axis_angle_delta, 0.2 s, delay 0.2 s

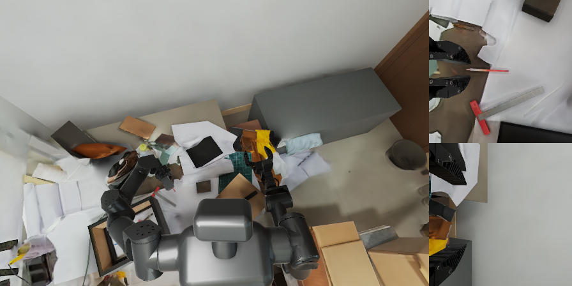R 490 -229 246, 96 15 -24, 16 -99 3, 105. L 399 311 46, 0 -1 -100, -49 87 -1, 22. Camera 28 21 1394, 41 -2 -91, -6 -100 -1

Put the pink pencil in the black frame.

left position: 0.1 -0.1 -0.7; rotation: 0.25 -0.02 -0.97 1.6; gripper: 2.2
